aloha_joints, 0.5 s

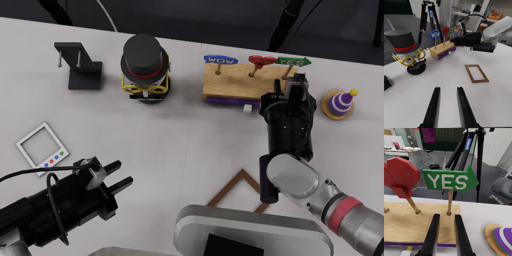R joints -39 -29 62 -62 65 45 35, 464 -162 90, 94 4 -34, 5 -100 1, 25. L joints 6 61 -44 -112 42 -17 102, 207 164 166, 61 -66 -44, -69 -71 11, 28. Camera 129 11 934, 24 3 -97, 13 -99 0
[0.099, 1.072, -0.766, -1.953, 0.734, -0.298, 1.775, 0.32, -0.677, -0.508, 1.086, -1.080, 1.137, 0.794, 0.613, 0.28]

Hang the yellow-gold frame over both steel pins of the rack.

[0.099, 1.072, -0.766, -1.953, 0.734, -0.298, 1.775, 0.33, -0.536, -0.736, 1.113, -1.689, 0.508, 0.917, -0.178, 0.35]
